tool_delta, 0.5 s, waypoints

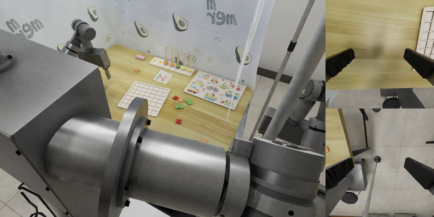R 405 730 491, 0 100 4, 87 2 -50, 96. L -342 802 1020, 13 99 7, 90 -9 -42, 96. Camera 890, -1 72 69, 100 1 0

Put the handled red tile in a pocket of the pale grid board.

L509758549475515588500
